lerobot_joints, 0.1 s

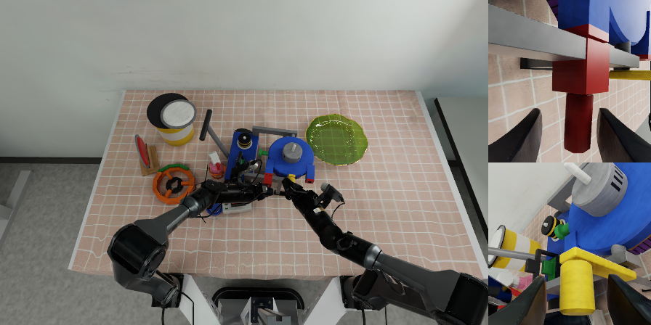R joints 53 69 -30 74 -27 -3, 282 -90 188, 82 38 -42, -9 -64 -76, 45. L joints -31 94 -50 -86 31 37, 281 -14 117, 23 -76 -61, -8 -64 76, 41. Camera -42 36 947, 47 2 -88, 1 -100 -2
{"right_j1.pos": 52.8, "right_j2.pos": 69.1, "right_j3.pos": -30.2, "right_j4.pos": 73.7, "right_j5.pos": -27.0, "right_j6.pos": -3.3, "right_grip.pos": 44, "left_j1.pos": -30.5, "left_j2.pos": 94.0, "left_j3.pos": -49.7, "left_j4.pos": -85.9, "left_j5.pos": 31.3, "left_j6.pos": 37.0, "left_grip.pos": 40}

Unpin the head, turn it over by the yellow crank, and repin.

{"right_j1.pos": 52.7, "right_j2.pos": 69.3, "right_j3.pos": -30.3, "right_j4.pos": 73.0, "right_j5.pos": -27.1, "right_j6.pos": -2.1, "right_grip.pos": 45, "left_j1.pos": -30.6, "left_j2.pos": 93.9, "left_j3.pos": -50.4, "left_j4.pos": -86.2, "left_j5.pos": 31.3, "left_j6.pos": 37.7, "left_grip.pos": 39}
